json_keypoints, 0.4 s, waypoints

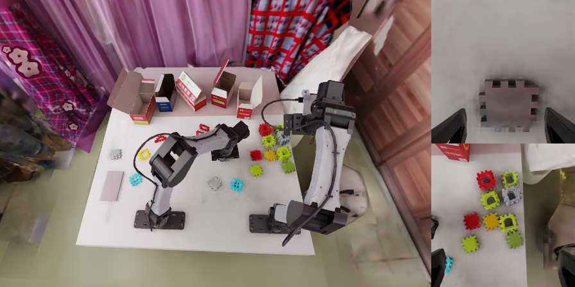R 278 -272 294, 44 1 -90, 2 -100 0, 98. L 286 -21 23, 16 3 -99, 14 -99 -1, 69. Camera -140 3 944, 47 1 -88, 4 -100 0
{"right": {"points": [224.3, -272.9, 401.1, 276.8, -213.1, 293.6, 278.7, -331.3, 293.7]}, "left": {"points": [266.2, -24.9, 141.2, 292.1, -65.4, 22.5, 279.4, 23.0, 23.2]}}

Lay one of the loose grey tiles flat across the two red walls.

{"right": {"points": [224.2, -272.9, 401.2, 276.7, -213.0, 293.7, 278.6, -331.2, 293.8]}, "left": {"points": [266.3, -24.8, 129.1, 293.5, -66.5, 11.0, 280.7, 22.5, 10.9]}}
